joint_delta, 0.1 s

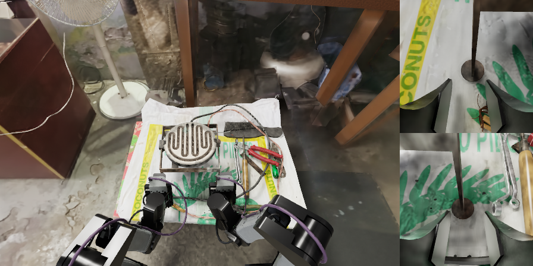R joints 47 97 20 51 47 17, 307 -69 48, 95 -4 -30, -3 -100 5, 46. L joints -21 86 6 58 -21 -6, 308 172 41, 94 2 -35, 1 -100 -3, 46. Camera -50 15 854, 62 -1 -78, -3 -100 -2

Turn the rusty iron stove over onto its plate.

R465566517655466433499 L527613524692540530499
